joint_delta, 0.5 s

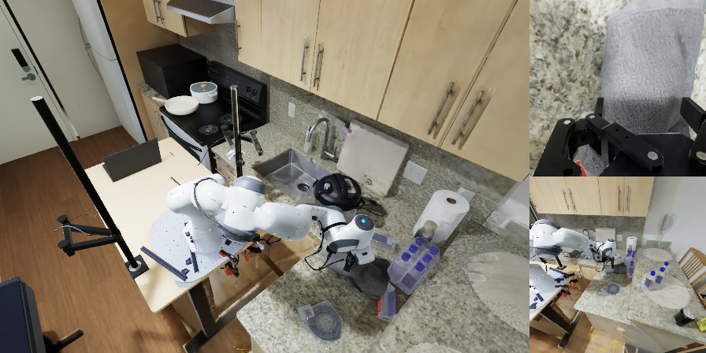R joints -9 57 51 -96 -43 132 40, 409 -549 256, 14 5 -99, 94 31 15, 88. Camera -324 -783 1353, 50 56 -66, 74 -67 0

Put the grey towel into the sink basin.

R535543465534474520508500
